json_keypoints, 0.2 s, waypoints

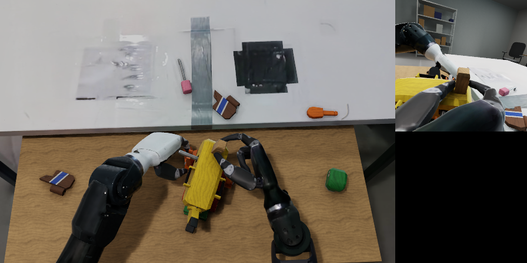R 467 -47 86, 27 96 1, 95 -27 17, 20, tips 0 105 169, 1 144 186, -13 98 116, -31 103 119, -51 105 116. L 466 21 -15, -10 -70 -71, 97 -23 9, 23, tips 37 93 173, 37 135 183, 37 94 119, 53 96 115, 70 102 112. Camera 126 -17 905, 42 2 -91, 4 -100 0
{"right": {"points": [434.8, -162.3, 84.8, 448.1, -41.4, 82.7, 486.2, -52.1, 89.7], "thumb": [0.3, 104.5, 168.7], "index": [1.2, 143.9, 185.6], "middle": [-13.1, 97.9, 116.4], "ring": [-30.8, 102.8, 119.0], "little": [-51.4, 104.5, 115.5]}, "left": {"points": [478.8, 104.4, 69.9, 487.3, 15.7, -13.3, 445.4, 25.7, -17.0], "thumb": [36.5, 92.9, 173.3], "index": [37.4, 135.2, 183.5], "middle": [37.2, 94.0, 118.8], "ring": [53.3, 96.2, 114.9], "little": [70.4, 102.2, 111.5]}}

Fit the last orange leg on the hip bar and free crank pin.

{"right": {"points": [434.5, -162.1, 82.7, 457.0, -43.8, 81.6, 476.0, -49.1, 84.9], "thumb": [0.3, 104.3, 168.7], "index": [1.2, 143.4, 185.5]}, "left": {"points": [477.1, 100.1, 69.9, 474.9, 14.0, -14.2, 455.5, 18.6, -16.1], "thumb": [36.5, 92.8, 173.4], "index": [37.4, 134.6, 183.3], "little": [70.4, 102.2, 111.4]}}
